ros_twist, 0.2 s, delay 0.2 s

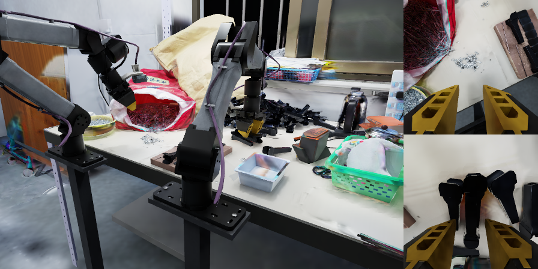R 450 -145 33, -1 0 -100, 98 -21 -1, 45. L 193 182 141, 44 -23 -87, -44 -90 1, 35. Camera -377 -501 337, 78 53 -33, 57 -82 0

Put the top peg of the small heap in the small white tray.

right_twist: {linear: {x: 0.000, y: 0.002, z: -0.005}, angular: {x: 0.02, y: 0.00, z: 0.00}}
right_gripper: {position: 0.040}
left_twist: {linear: {x: 0.000, y: 0.000, z: 0.000}, angular: {x: 0.00, y: 0.00, z: 0.00}}
left_gripper: {position: 0.036}
